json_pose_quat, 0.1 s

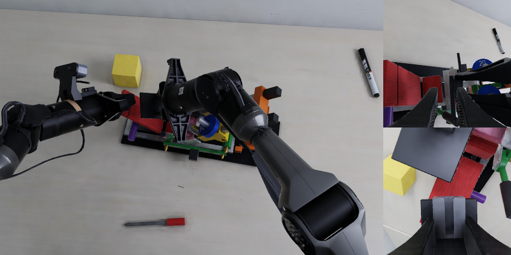R 392 88 163, 23 52 -83, -92 -15 -35, 27. L 376 160 202, 58 -60 -55, -17 -75 64, 19. Camera -1 -14 951, 40 4 -91, 10 -99 0
{"right": {"position": [0.392, 0.088, 0.163], "rotation": [0.286, -0.756, 0.585, 0.071], "gripper": 0.027}, "left": {"position": [0.376, 0.160, 0.202], "rotation": [0.352, 0.879, 0.032, 0.320], "gripper": 0.019}}

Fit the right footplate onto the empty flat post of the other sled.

{"right": {"position": [0.402, 0.097, 0.173], "rotation": [0.309, -0.748, 0.583, 0.074], "gripper": 0.000}, "left": {"position": [0.375, 0.160, 0.202], "rotation": [0.353, 0.879, 0.031, 0.319], "gripper": 0.020}}
